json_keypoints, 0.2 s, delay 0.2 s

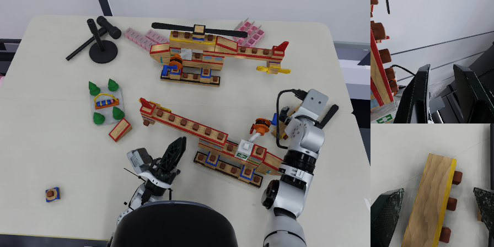R 393 -330 38, 60 -36 -72, -52 -85 0, 72. L 260 7 175, 73 -47 50, -42 27 87, 24. Camera 63 -5 700, 42 1 -91, 1 -100 0
{"right": {"points": [321.5, -287.0, 124.1, 416.7, -291.2, 38.1, 369.2, -369.5, 38.0]}, "left": {"points": [172.8, 63.2, 114.7, 250.8, 12.5, 193.6, 269.1, 0.6, 155.9]}}

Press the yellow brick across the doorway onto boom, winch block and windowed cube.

{"right": {"points": [321.8, -287.5, 109.2, 416.9, -290.8, 22.7, 369.1, -370.1, 22.8]}, "left": {"points": [172.8, 63.2, 114.8, 250.7, 12.6, 193.9, 269.1, 0.6, 155.8]}}
